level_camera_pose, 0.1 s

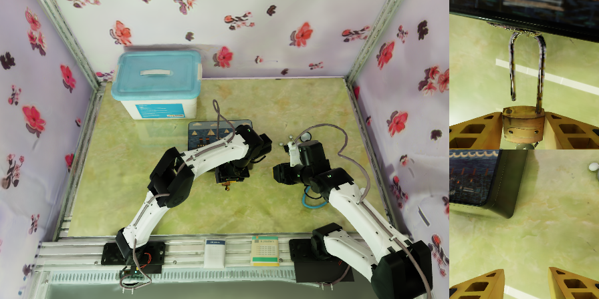R 190 843 396, -39 78 48, 92 28 29, 32. L 3 891 378, -28 96 -7, 94 29 18, 29. Camera 960, 0 87 49, 100 0 0
R547711349461578548592528529032 L501723345472596493594529518029

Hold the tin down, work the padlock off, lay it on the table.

R545707352443577529582548532033 L500725347466594505592532521000
